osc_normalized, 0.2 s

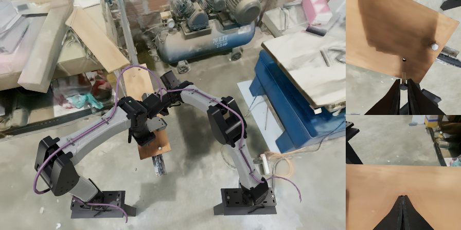R 363 110 814, -24 83 -51, 96 28 1, 0. L 210 107 863, 0 -1 -100, -82 -58 1, 9. Camera -90 -15 1625, 47 1 -88, -2 -100 -2

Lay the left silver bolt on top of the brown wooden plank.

[0.000, 0.000, 0.000, 0.000, 0.000, 0.000, 1.00, 0.034, 0.012, 0.030, -0.184, -0.124, -0.006, 1.00]
